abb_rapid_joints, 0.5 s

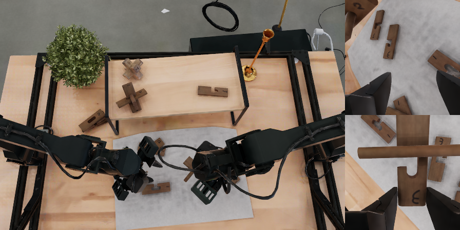R joints 14 99 81 -53 -3 57, -96 -82 142, -11 30 -95, 72 -64 -28, 28. L joints -12 87 48 -6 -6 38, -73 66 111, -5 -70 -71, -68 55 -48, 45. Camera -201 26 926, 35 -2 -94, -2 -100 1
T_ROB_R: MoveAbsJ [14.0,98.9,81.0,-52.6,-2.9,57.0], vmax, fine, tool0;
T_ROB_R: g_MoveTo 27.9;
T_ROB_L: MoveAbsJ [-11.7,86.7,47.7,-6.4,-5.9,38.3], vmax, fine, tool0;
T_ROB_L: g_MoveTo 45.1;

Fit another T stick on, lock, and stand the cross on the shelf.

T_ROB_R: MoveAbsJ [16.4,93.6,72.2,-43.5,-0.4,74.8], vmax, fine, tool0;
T_ROB_R: g_MoveTo 0.0;
T_ROB_L: MoveAbsJ [-12.9,94.9,59.9,-25.3,-4.0,18.8], vmax, fine, tool0;
T_ROB_L: g_MoveTo 46.2;
